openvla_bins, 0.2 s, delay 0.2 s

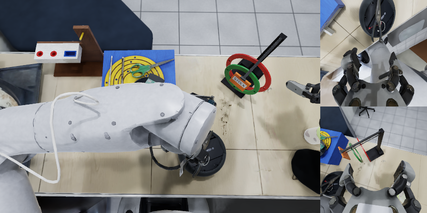R 388 -78 498, -21 -60 77, 97 -24 7, 121. L 71 119 496, 20 42 88, 82 42 -38, 83. Camera 753, 0 -28 -96

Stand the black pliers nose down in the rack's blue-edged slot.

128 128 128 128 128 128 255 137 145 149 135 134 127 174
